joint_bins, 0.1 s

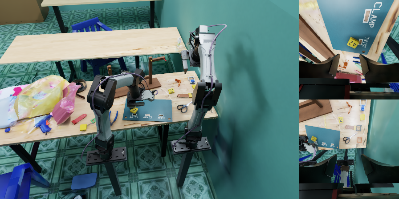R joints -11 85 109 -86 -4 -9, 274 -279 317, 48 -2 -88, -3 -100 0, 87. L joints -33 99 70 -48 1 67, 304 64 80, 18 -14 -97, -97 17 -20, 70. Camera -539 74 974, 69 -10 -72, -14 -99 0

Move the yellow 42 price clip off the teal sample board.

128 128 128 128 128 128 255 128 130 129 128 129 128 217
